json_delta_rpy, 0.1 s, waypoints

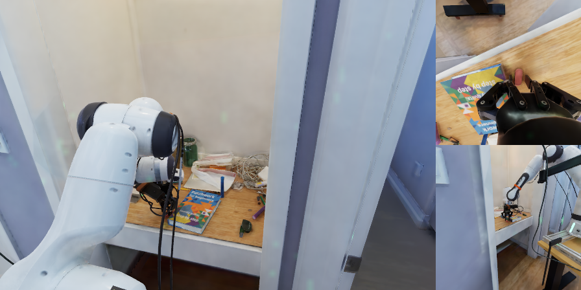R 514 352 27, -2 -1 -100, 4 100 -1, 38. Camera -71 -345 766, 74 52 -43, 57 -82 -1

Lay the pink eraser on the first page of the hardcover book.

{"arm": {"position": {"x": 4.8, "y": 2.8, "z": -12.2}, "rotation": {"roll": 0.8, "pitch": -0.9, "yaw": -0.2}}}
